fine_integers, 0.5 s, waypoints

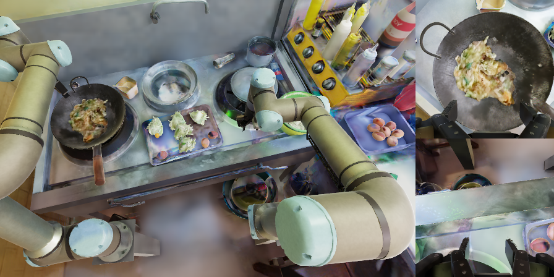R 389 -242 179, 0 0 -100, 0 100 0, 53. L 577 549 291, 0 -1 -100, -64 -77 0, 87. Camera -105 -26 1051, 47 -3 -88, -9 -100 -2
38926,-24160,17918,77,31367,10,5313,57685,54906,29126,29529,-10588,63,8683

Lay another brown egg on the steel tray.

36640,-43355,19292,-157,31359,4,5291,57691,54900,29113,29529,-10586,43,8745
